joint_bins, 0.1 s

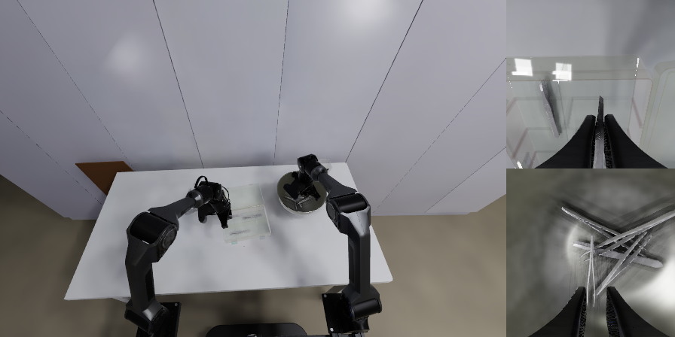R joints 11 126 -100 -7 66 -107, 437 -241 60, 0 -11 -99, 86 51 -6, 15. L joints -27 116 -77 -12 48 -117, 346 90 63, 2 -23 -97, 99 13 -1, 6. Camera -85 -7 913, 62 -1 -78, -4 -100 -1

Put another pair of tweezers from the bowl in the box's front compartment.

128 128 128 128 128 128 34 128 128 128 128 128 128 0
